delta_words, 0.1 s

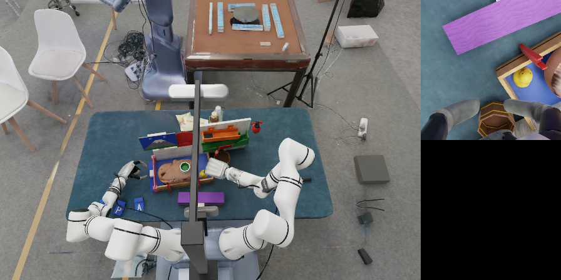R 22 1122 483, -1 99 11, -93 -4 37, 26, tips 2 97 122, -13 120 150, -15 79 83, -30 81 74, -49 81 77. L -351 1220 547, 91 38 16, -19 3 98, 46, tips 6 88 128, 26 128 147, 27 71 84, 38 80 72, 51 86 60. Camera 1290, 0 85 52, 100 0 0

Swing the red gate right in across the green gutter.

R up 3 away 23 tipaway 7 ccw 4 tipright 3t500500500i500499500r500500500l500500500 L right 0 tipaway 0 open 7t500501499i500500500m500500500r500500500
